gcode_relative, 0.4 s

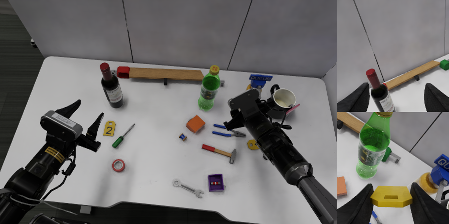R 408 -172 240, 78 22 -58, 47 -83 31, 37. L 277 227 346, 94 -27 -23, -32 -91 -24, 59. Camera -4 -7 938, 46 5 -89, 12 -99 0

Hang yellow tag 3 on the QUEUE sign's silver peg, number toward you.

T1 G91 G1 X5.8 Y-47.2 Z-35.5 A2.2 B19.8 C-18.4 S25.9
T2 G91 G1 X-20.7 Y-7.9 Z-3.8 A-6.1 B6.0 C-1.0 S59.8
